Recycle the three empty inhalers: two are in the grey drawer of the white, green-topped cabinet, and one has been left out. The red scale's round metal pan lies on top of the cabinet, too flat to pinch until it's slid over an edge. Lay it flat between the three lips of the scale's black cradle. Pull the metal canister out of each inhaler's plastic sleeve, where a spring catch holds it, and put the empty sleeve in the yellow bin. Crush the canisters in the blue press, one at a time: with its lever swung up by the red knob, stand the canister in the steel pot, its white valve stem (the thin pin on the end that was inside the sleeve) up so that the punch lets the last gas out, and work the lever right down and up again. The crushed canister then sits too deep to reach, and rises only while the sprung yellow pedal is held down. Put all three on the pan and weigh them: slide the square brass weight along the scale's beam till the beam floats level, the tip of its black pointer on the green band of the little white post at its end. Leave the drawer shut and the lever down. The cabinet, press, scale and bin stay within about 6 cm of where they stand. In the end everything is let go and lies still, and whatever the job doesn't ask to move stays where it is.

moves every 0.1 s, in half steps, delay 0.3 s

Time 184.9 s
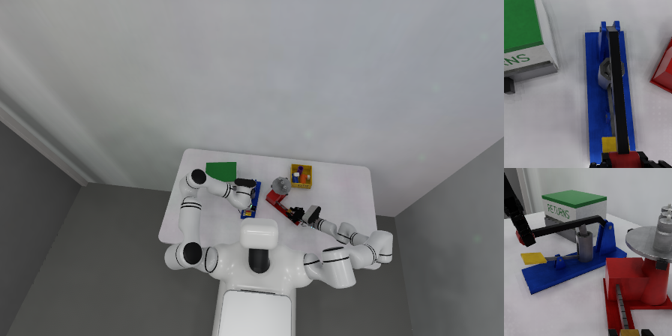C560 R549836379440558555568500574030e617746307 L494824377504598520598500481032e448711361

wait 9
R500482500500500500504 L500504502500500500516
R500466500 L500504502500500500516
R504452502502500500515 L502500504500500500511
R508446501500502498513 L502498506
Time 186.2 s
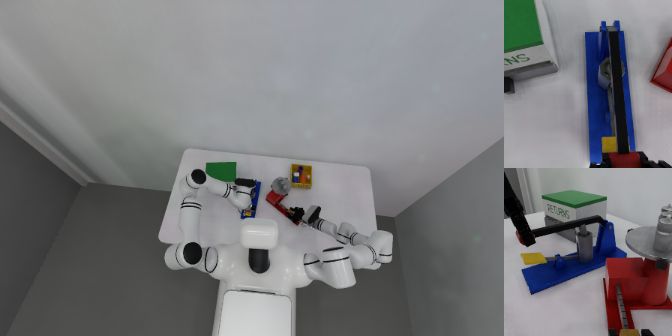C560 R549835379440558555568500574030e618745307 L494824377504598520598500481034e448711361

R506438502500502498508 L502470498
R506432502 L499444490
R508460501 L498448496
R508490501 L496466502
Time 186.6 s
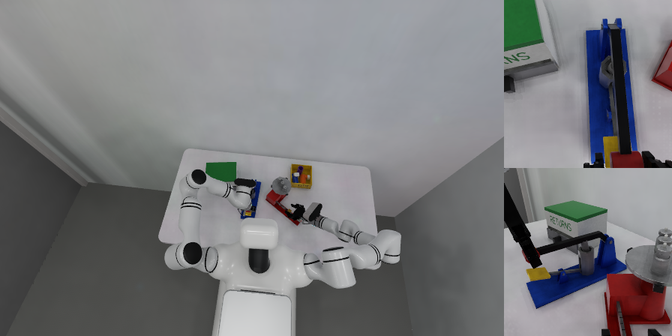C560 R548825379440557555568500574045e621739305 L494824377504598520598500481047e448710361

R504502502 L498476500
L498480500
L498482500
L498482500
